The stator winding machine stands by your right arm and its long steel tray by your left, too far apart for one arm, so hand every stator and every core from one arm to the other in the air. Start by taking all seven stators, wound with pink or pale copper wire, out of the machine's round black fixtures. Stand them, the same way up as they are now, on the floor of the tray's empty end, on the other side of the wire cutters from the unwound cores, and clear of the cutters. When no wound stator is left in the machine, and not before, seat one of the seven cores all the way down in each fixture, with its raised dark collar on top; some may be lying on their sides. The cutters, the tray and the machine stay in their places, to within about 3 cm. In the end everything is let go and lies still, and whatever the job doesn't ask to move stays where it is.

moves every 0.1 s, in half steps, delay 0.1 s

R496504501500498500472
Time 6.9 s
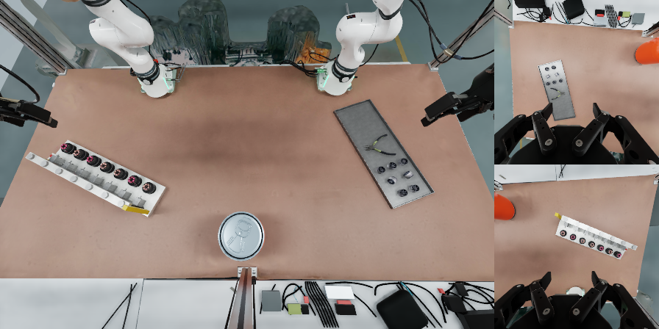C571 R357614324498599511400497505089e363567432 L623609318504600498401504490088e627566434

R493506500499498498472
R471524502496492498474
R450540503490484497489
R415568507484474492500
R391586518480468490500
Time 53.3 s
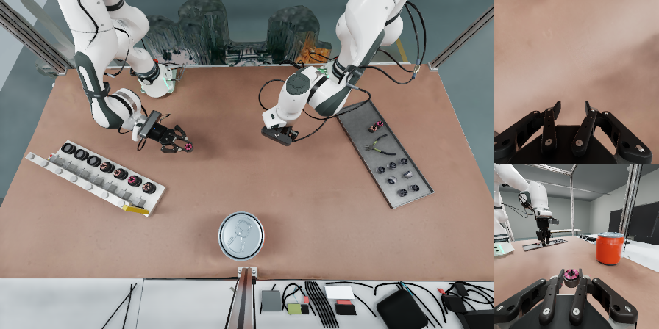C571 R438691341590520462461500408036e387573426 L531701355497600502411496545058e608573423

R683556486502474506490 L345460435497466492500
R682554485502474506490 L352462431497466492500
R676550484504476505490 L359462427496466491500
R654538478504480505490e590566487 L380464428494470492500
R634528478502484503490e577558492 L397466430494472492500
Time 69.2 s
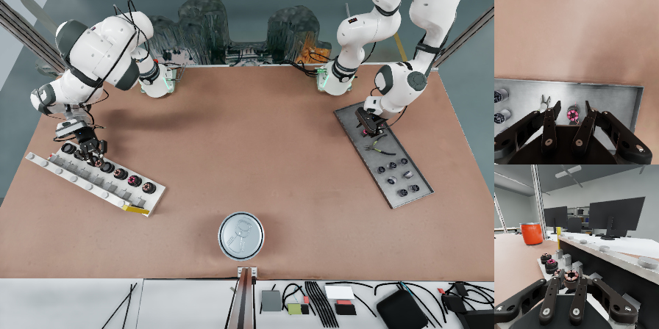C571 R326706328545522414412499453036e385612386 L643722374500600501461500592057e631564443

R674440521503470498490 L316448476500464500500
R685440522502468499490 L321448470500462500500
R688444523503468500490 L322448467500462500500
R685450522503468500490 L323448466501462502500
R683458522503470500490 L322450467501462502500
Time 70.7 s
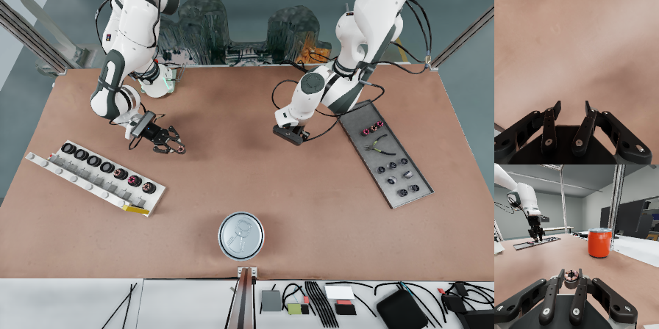C571 R429694340586524454453502412036e420590435 L544702354499600499414499552057e612570427

R686508487494472499490 L314466460503464498500
R683510486496472498490 L314466460503464498500
R683512486494472499490 L317464458502464496500
R670514486496474501490 L329466460502466496500
R659520485496474501490e538550487 L339466460502468496500
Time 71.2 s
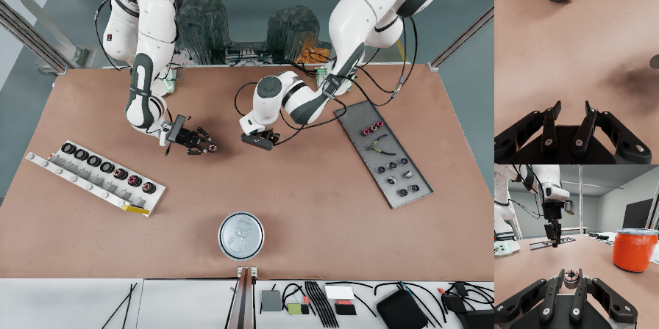C571 R464696343593522471470502405036e423592439 L511697347498600500406498533057e600581413

R629524482497478502490e536552485 L363470466502472496500
R604526478498482504490 L387472470499476496500
R568524474498488504490 L421476479499482496500
R543522475498492504490 L446476486499486496500
R523520475498494504490 L468476494500488497500
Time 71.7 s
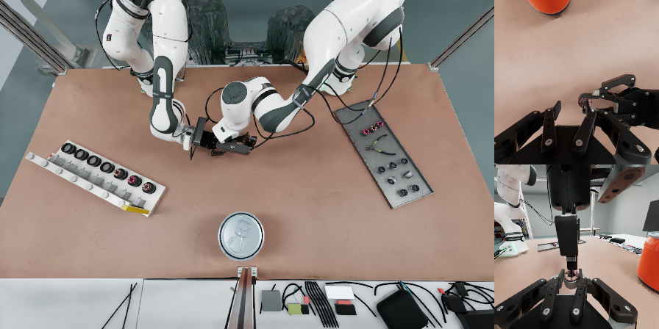C571 R486697345596521482482502402036e426595439 L490695342499600501402498521057e587595406

R512520476 L483474498499490498500
R509516478 L490474503498492497500
R508516481 L492474506498494497500
R509514483 L492476509498494497500
R509516483 L492476509498494497500
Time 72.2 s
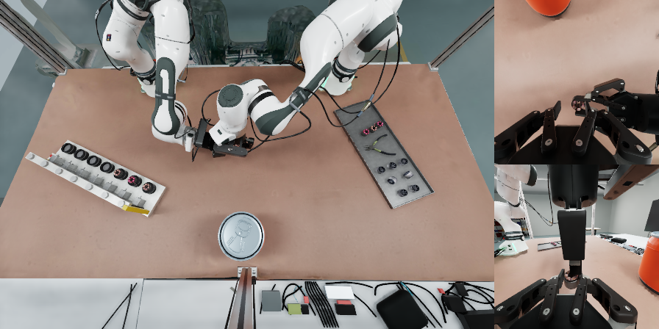C571 R487698344596521483482501402036e427597438 L488695340498600501402498519057e585598405

R509516486 L492480509
R506514491 L496484508
R502508496 L499490506
L504496502
R500494503 L506498501
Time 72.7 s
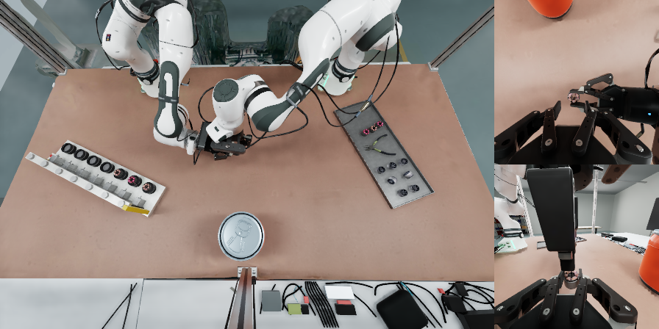C571 R488701341596523484484501401036e429600437 L486692342500600500401500517057e584598406

R498490501 L506500501
R498490501 L506498501
R497492500 L506498501
R498492501 L504498502
R498492501 L504500502
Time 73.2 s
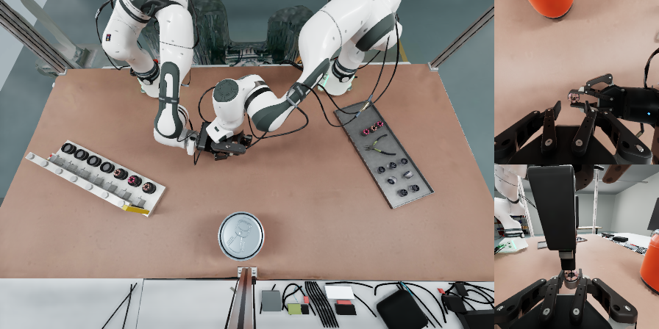C571 R488701341596523485484501401036e430601437 L486692341500600500401500517057e584598406

R498492501
R498494501 L502500503
R500494503 L501500504
R498494504 L501500504
R498496504 L501500504
R498496504
R498496504
R498496504
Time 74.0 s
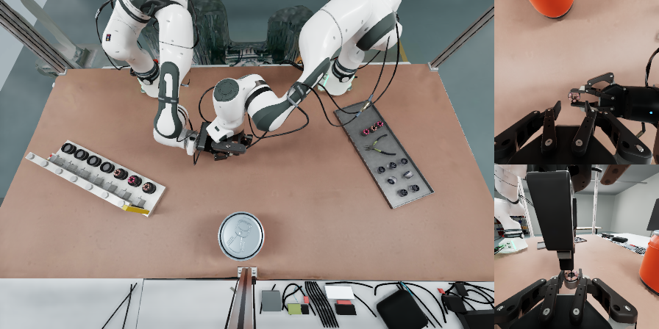C571 R488700341596522484484501401036e429600437 L487692342500600500401500517057e584597406

R498498504
hold
hold
R502502503
R502502503
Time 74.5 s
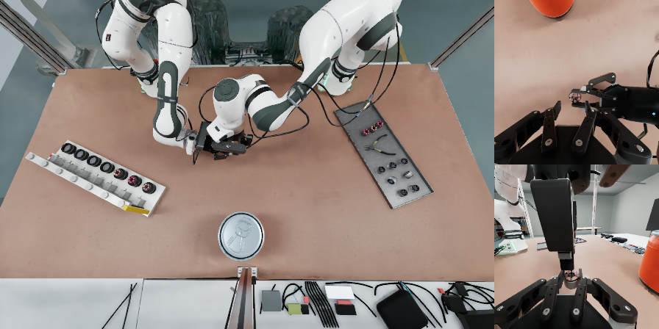C571 R488699341596522484483501401036e429600437 L487692342500600500401500517057e584597406

hold
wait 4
L499502498
L497506500
L497518500
L496530501
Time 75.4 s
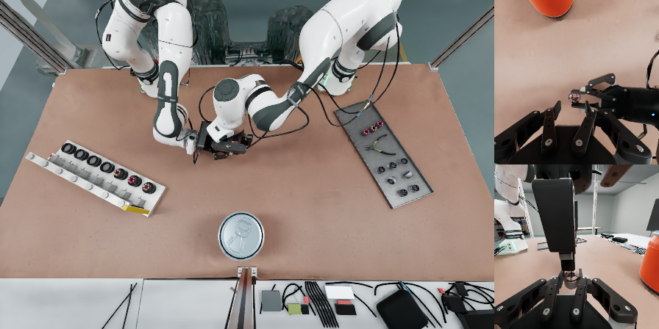C571 R488699342596522484484501401036e429600437 L487692342500600500401500517057e584597406

L496540498
L496548495
L497546492
L497542492
L497536492
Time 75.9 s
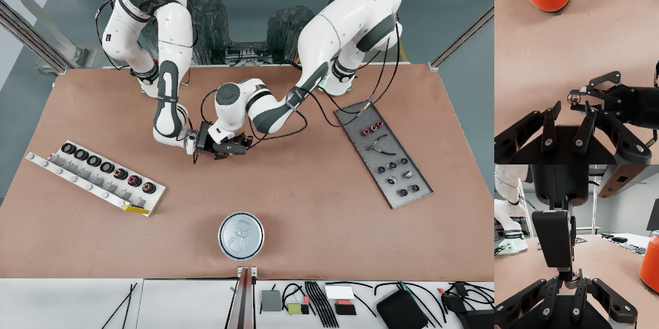C571 R488700342596522484484501401036e429600437 L487698343500600501402500518057e584598405

L497530492
L497526492
L497524492
L498520491
L498518491
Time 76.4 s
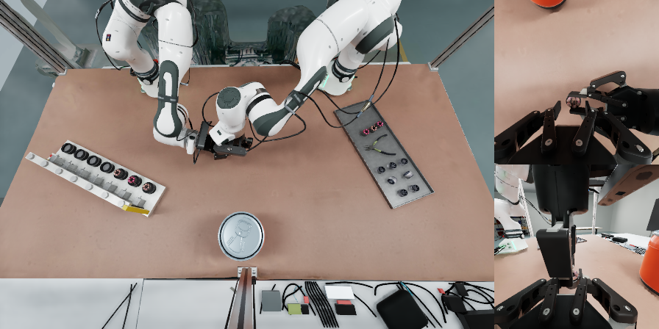C571 R488700342596522484484501401036e429600437 L487701343499600501402499518057e584599405

L498514491
L496514491
L496514491
L496512491
L495508494
L494502495
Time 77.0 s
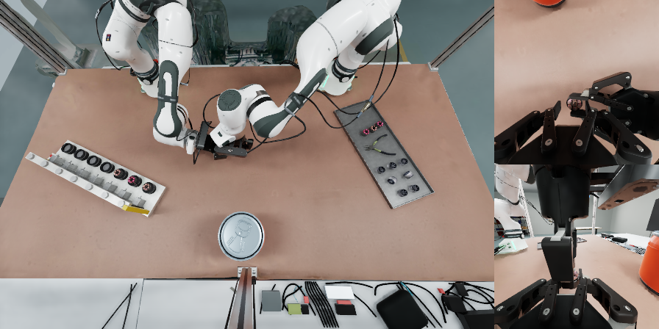C571 R488700342596522484484501401036e429600437 L488703343500600501402499517057e584599404

L493498498
L493494498
L495496496
hold
hold
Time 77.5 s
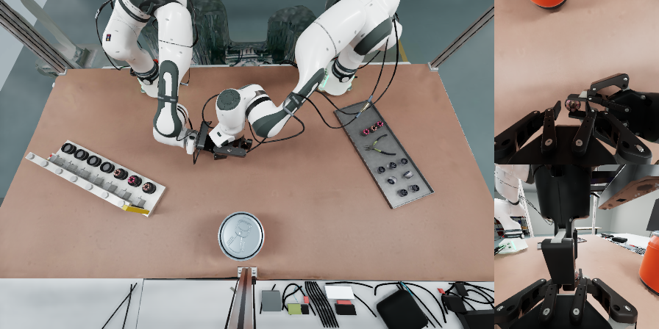C571 R488700342596522484484501401036e429600437 L486703342499600500401499517057e583600404

hold
L504502502
L502500503
L502498503
L502496503
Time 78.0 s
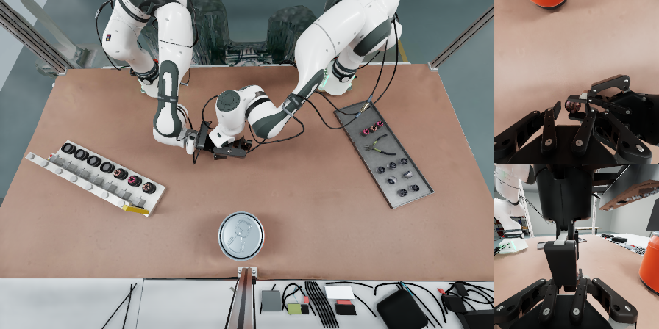C571 R488700342596522484484501401036e429600437 L487703342500600500401500517057e583600404

hold
hold
hold
L501498502500500500460
L501498502500500500460
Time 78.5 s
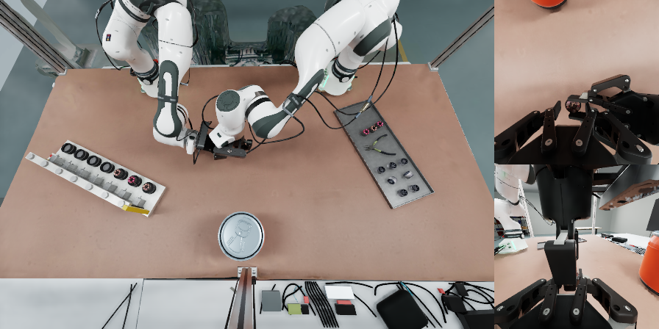C571 R488700342596522484484501401036e429600437 L487703342500600500401500517057e583600404

L501498502500500500460
L501498502500500500460
L501498502502500499464
L501498502502500499464
R500502500500500500526 L501498502500500500464
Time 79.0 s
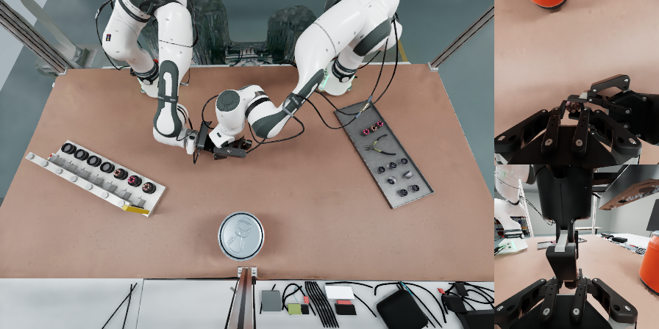C571 R488700342596522484484501401036e429600437 L487703342500600500401500517036e583600404

R499502498500500500526
R499502498500500500526
R497502500500500500518 L501498502
R483502498500502500506 L515500503501504502490
R469502496500506500500 L529500508501506502490
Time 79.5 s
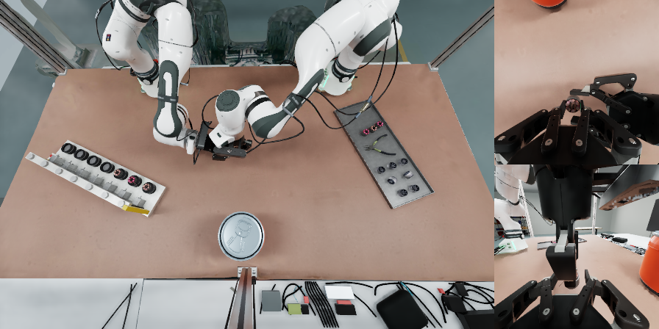C571 R488699342596522484484501401062e429600437 L487703342500600500401500517036e583600404

R428500492500512500500 L569506515501514502490
R393496488500518500500 L605508523501522502490
R353484486499526498500 L648510533500530503490
R330470488499530496500 L678508543500534503490
R318458492498532494500e431428482 L698508553500536503490
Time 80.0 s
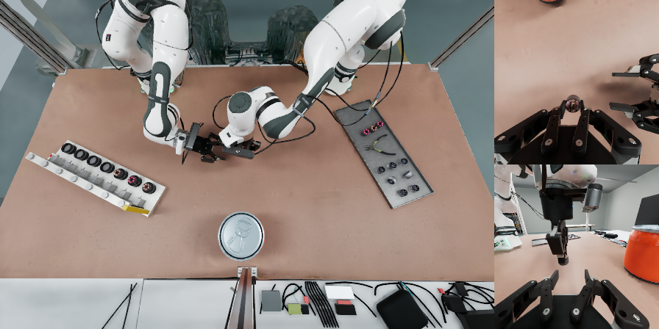C571 R473702338593526475475500403061e427598436 L499706343501600501404501526036e590594405

R315452495498532491500e423424478 L704508561500536503490
R318452498498532491500 L704508566500536503490
R320454501498530491500 L699508567501536504490
R322464500498528491500 L695508565499536506490
R324472500497528492500 L693508562499536506490
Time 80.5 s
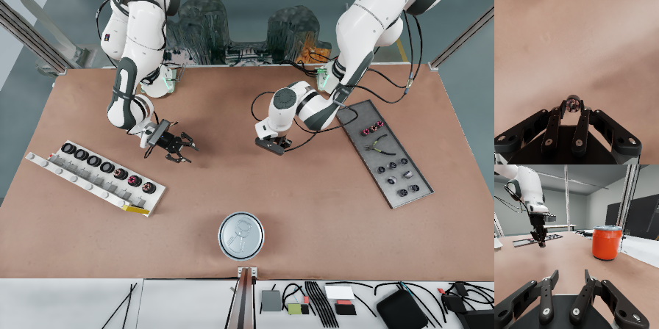C571 R437698333585525455453500412061e419591432 L534710349502600502413501548036e607578414

R325484498498528494500 L692508557496534505490
R325490495498528494500 L691508556496534505490
R327492494498528497500 L688506556495534504490
R324496490498526497500 L687506554495534504490
R323504489497526500500 L686504550492534503490
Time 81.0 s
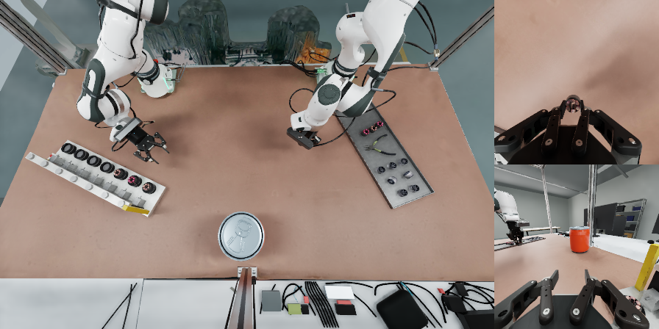C571 R402697330574523437435501424061e411589421 L569714358501600504426498568036e617569428

R322512490497526500500 L688504546492534503490
R322526490500524503500 L690504544492532503490
R323538492501524502500 L687504544492532503490
R333550489502522503500 L683504542492532503490
R339554484502520503500 L674504541491532504490
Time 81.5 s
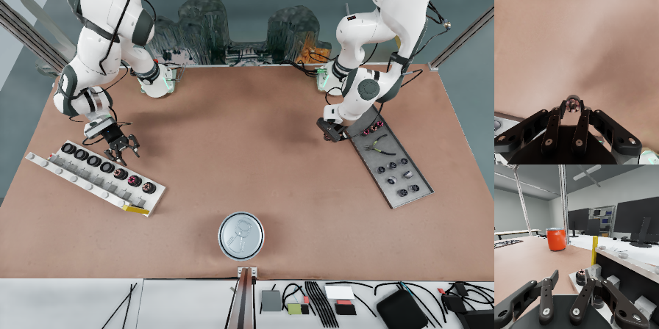C571 R366699328558521422420501441061e400593406 L604717366501600504444497583036e622565440

R361554483502516503500 L662504538491530504490
R380552481500514503500 L649504537492528503490
R417552477500510503500 L627502532491524502490
R446550476498508501500 L612500528491522502490
R477550473e504570462 L589500521492518499490
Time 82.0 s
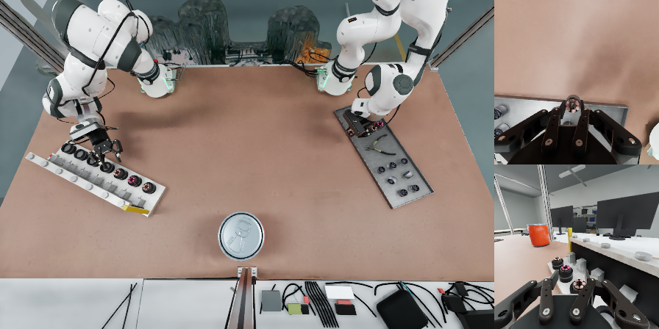C571 R342707325548523415413501451061e389603392 L632720372500600504460496592036e627564444

R495548474e514566469 L572500518492514499490
R503546475 L550506512493510498490
R506544478 L536516511494508499490
R501536482 L523528507494506499490
R495528484 L516540505494506499490
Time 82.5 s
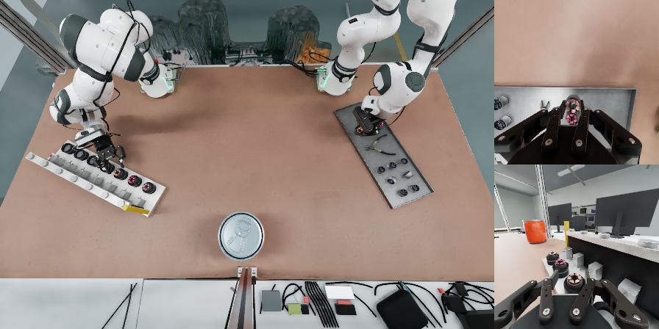C571 R342714322547523415412500452061e389610388 L643721374500600503466497594036e630564444

R489518488 L514542505496504501490
R486512491 L511542504
R487506492 L512534503
R488504494 L513528500
R489504496 L515520496
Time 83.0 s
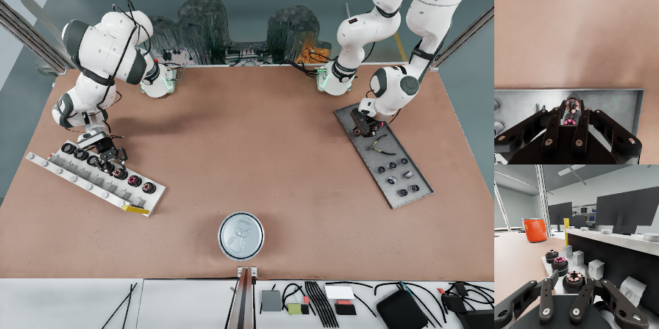C571 R343717320548523415413500451061e389612387 L643727375500600503468498595036e632565437

R489506496 L515518496
R493506498 L515516493
R496506498 L515516493
L515516493
L514514495
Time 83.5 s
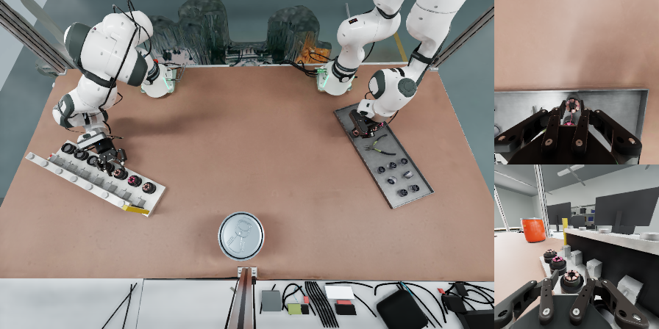C571 R342718320547522414412500452061e389614387 L643730376500600503469497595036e633566434

L514510495
R500496500 L512508493
R500496500 L512506493496496498490
R500496500 L512506496496496498490
R500496500 L512506496494496499490
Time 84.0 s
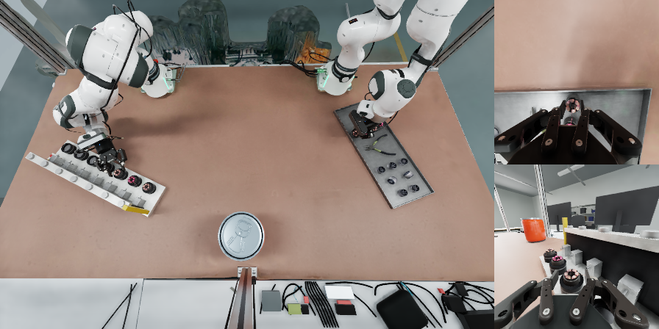C571 R341719320547522415412500452061e389615386 L643731375500600502470498595036e634567432

R500496500 L508504497
R500496500 L504504502
R500496500 L501504504
R500496500 L500504507
R500496500 L500504507
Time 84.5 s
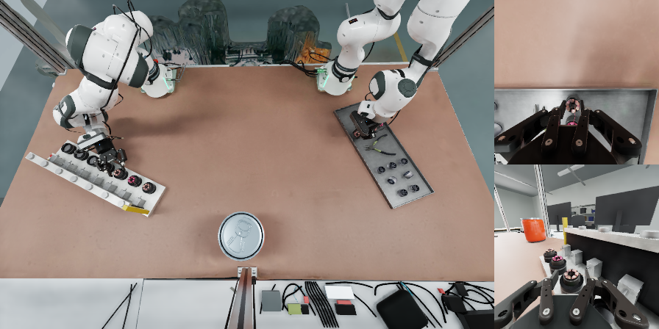C571 R341719320547522415412500452061e389615386 L645731374500600500468500595036e634567431

R500496500 L500504507
R500496500 L500504507
R500496500 L499504508
R500496500 L499504508
R500496500 L499504508
R500496500 L499504508
R500496500 L499504508
R500496500 L499504508
R500496500 L499504508
R500496500 L499504508
L499504508
L499504508
L499504508
L499504508
L499504508
R501502504 L499504508
R501500504501500502460 L499502508501500502522
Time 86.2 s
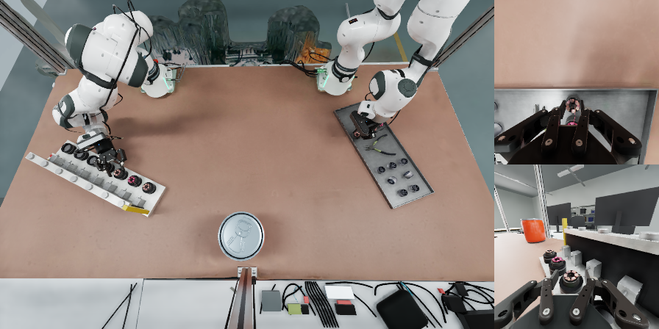C571 R341718319547522414412500452061e389615386 L645731374500600500468500595036e634567431

R501500502501500502460 L499502508501500502522
R503500500501498502460 L499498508501500502522
R503500500501498502460 L499496506501500502516
R502498499501498502465 L498480504
R502498499501498502465 L497464502
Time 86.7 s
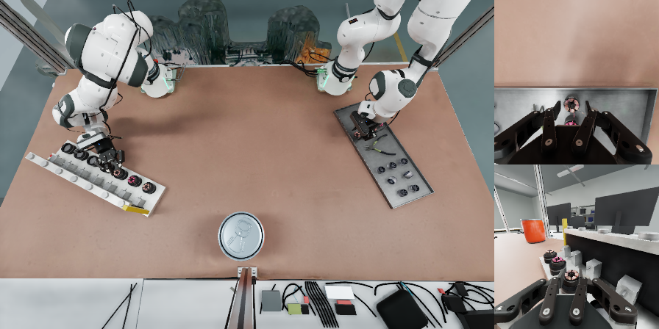C571 R341718320547522414412501452036e389614386 L645732375500600501468499595058e635567431

R503480500501498502465 L491446502
R503462500 L487428500500502500500
R507438500 L464420492499498498500
R511422502 L443420488497492500500
R543426507503492500490 L407428483497484500500
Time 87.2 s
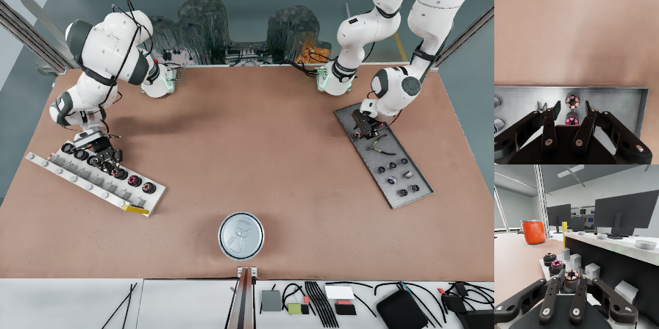C571 R340713319546522414412499452036e391612388 L644727374500600502466499594058e632565437

R575436513503488498490 L377438480498478501500
R620450519503482498490 L355446477500472500500
R651460523504476499490 L347448473500470500500
R676462527504472502490 L346448469500468500500
R687460528504470502490 L346448466500468500500
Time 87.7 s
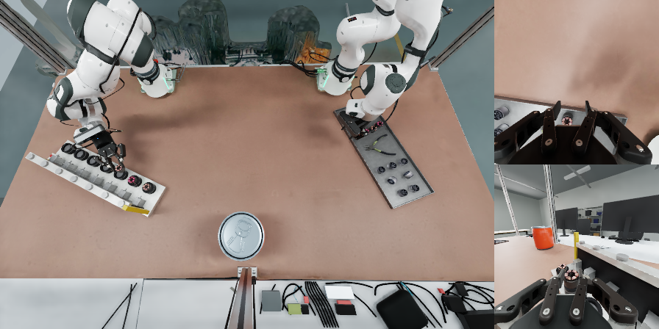C571 R356702321553521418416501445036e399601399 L622719369501600501452500588058e626564444

R691460530501468502490 L349448467501468502500
R690460532501468502490 L349448467501468502500
R686466530498468501490 L347452468501468502500
R681472526498468501490 L343458469502468503500
R679476524498468501490 L341462470502468503500
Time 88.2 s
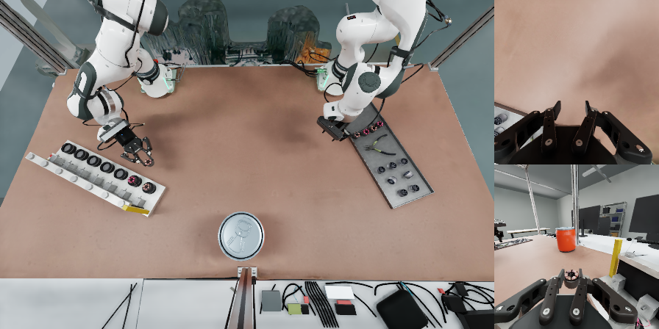C571 R393697327568523430428502430036e411592418 L596711363501600499435502576058e621564445

R679478520497470502490 L343466469505468504500
R681478516496470501490 L345468467506468501500
R683478509494470502490 L345468465506470501500
R686482504493472500490 L344466463504470499500
R687484501493472500490 L342466464504470499500
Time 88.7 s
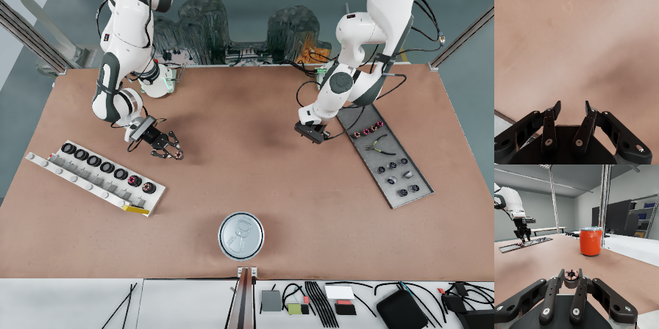C571 R426696334581524446444503417036e415587432 L568705356499600498420500560058e617566437

R688492500493472500490e521508527 L342466467504470499500
R691498500494472499490e526518518 L342464467504470499500
R690504499494474499490 L342464467504470499500
R691510500496474498490 L342462464504470499500
R691518500496474501490 L342462464504470499500
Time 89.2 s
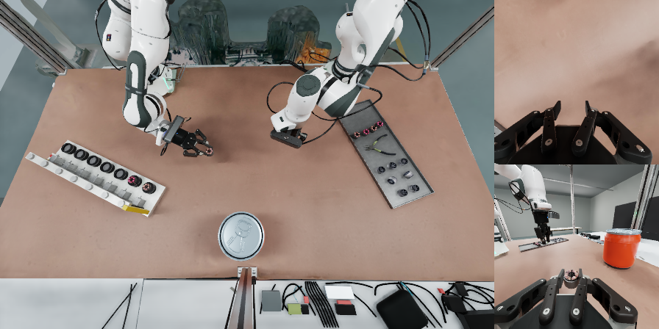C571 R461696339590522462461502408036e419588438 L541700350499600499409499542058e612571424

R691528503497472502490 L345462465503470498500
R680538502496474505490e558568491 L355464465503472498500
R668546500496474505490e560576487 L365466467503474498500
R640546496498478504490 L387470473503480498500
R614542491498482504490 L407472477502484496500
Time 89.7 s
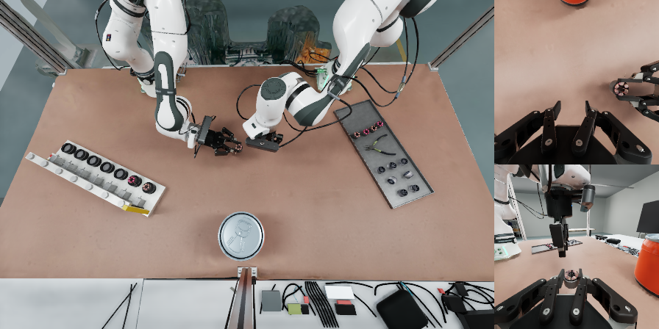C571 R490695343595521476475501403036e423592439 L517696345498600500403498525058e603580413

R578538486498488504490 L435476484502490496500
R553536487501492504490 L456476491500492497500
R533532487501494504490 L472476496
R522530489 L484476502
R518528491 L491476504
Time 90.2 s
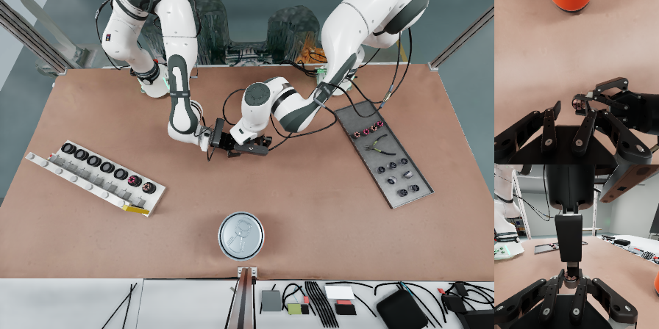C571 R504697343596521483482501402036e428597438 L505695341498600501401498517058e597586408

R517530492 L490476507
R516530495 L492476509
R515528496 L490476510
R510524497 L490480507
R506514498 L494484505
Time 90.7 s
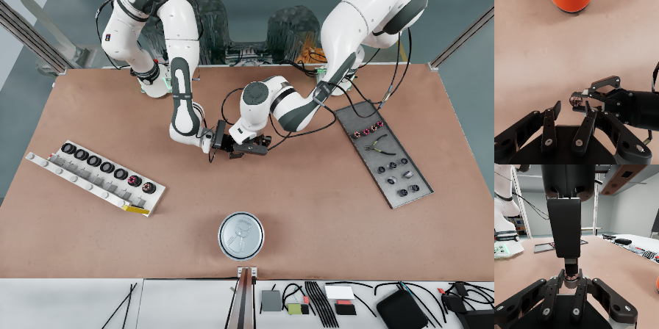C571 R505699342596522484483501401036e429599437 L505694341499600501401499516058e596587408

R502504499 L500492503
R500494500 L504498499
R498490501 L507500500
R497488502 L506500501
R497490502 L504500502
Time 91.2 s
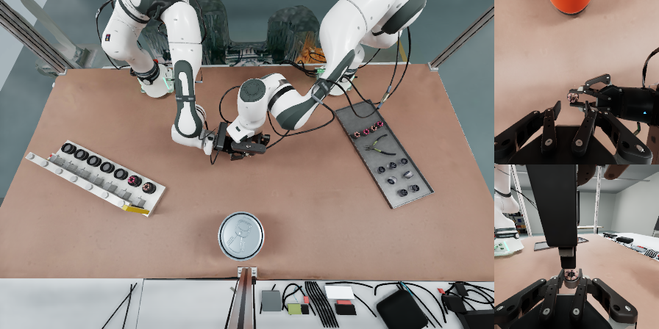C571 R506702342596524485484500401036e430602437 L504692341499600500401499516058e596587408

R497490502
R497490502
R498490504
R498490504
R498490504
R497492502
R495496504
R495500504
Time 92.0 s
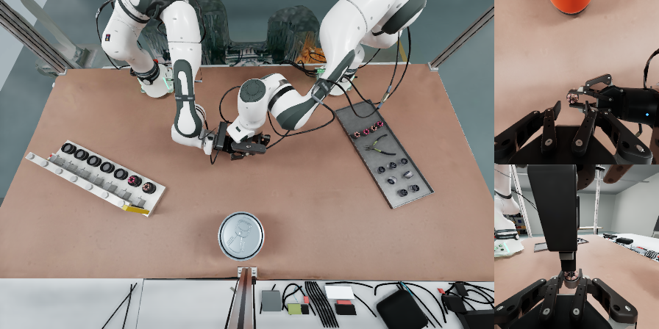C571 R506700341596523484484500401036e430601437 L504692341500600500401500516058e596587408

R495502504
R498502504
hold
hold
hold
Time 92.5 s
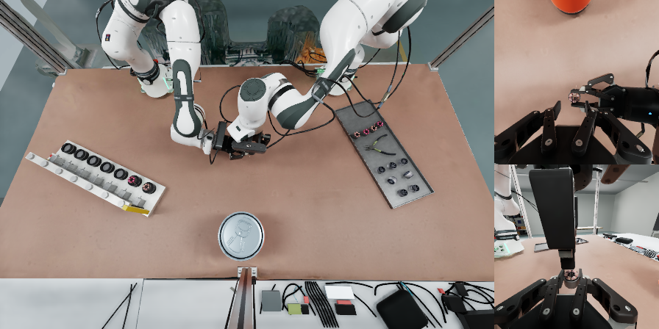C571 R506701342596523484484501401036e430601437 L504692342500600500401500517058e596586409

hold
L497502500
L496504498
L494518499
L493532498
L493546498
L494554495
L494552492
L492546493
L491538492
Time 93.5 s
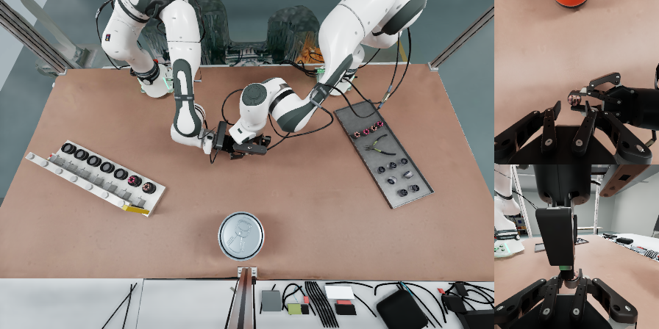C571 R506700342596523484484501401036e430601437 L505698343500600501401499517058e596587408

L491532492
L491528492
L491526492
L491522492
L491518492
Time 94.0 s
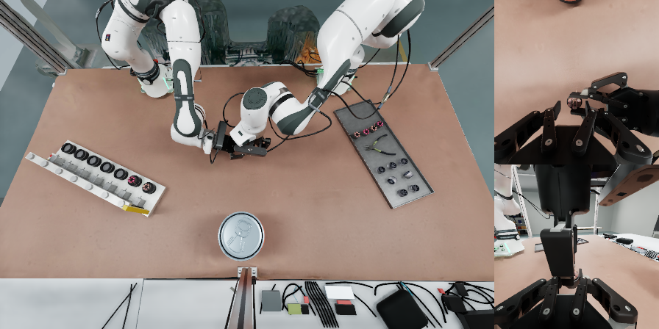C571 R506700342596523484484500401036e430601437 L505702343499600501401499517058e595588407

L490514490
L488514491
L490512493
L491508494
L491504494
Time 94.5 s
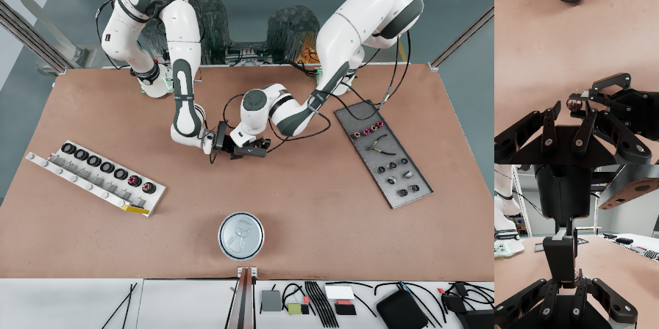C571 R506700342596523484484500401036e430601437 L505704343499600501401499517058e595589406

L491498494
L494496495
L498496497
hold
L504500502
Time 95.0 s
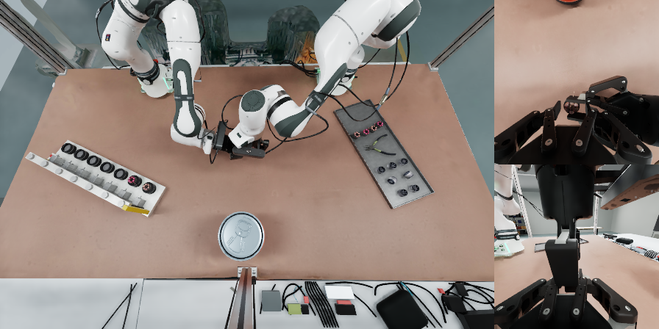C571 R506700342596523484484500401036e430601437 L504704342499600500401499517058e594590406

L505500504
L505500504
L502500503
hold
hold
hold
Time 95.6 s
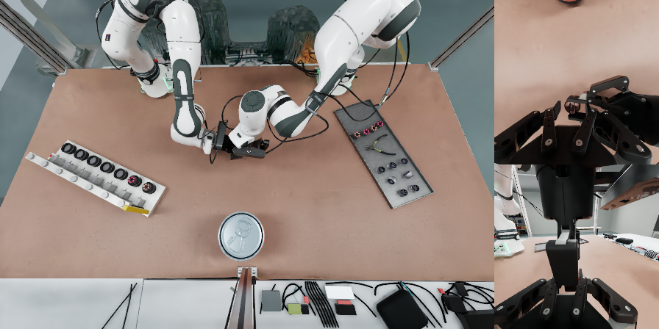C571 R506700342596523484484500401036e430601437 L504704342499600500401499517058e594590406

L501498502500500500460
L500498500500500500460
L500498500500500500460
L500498500500500500460
L498498501500500500464
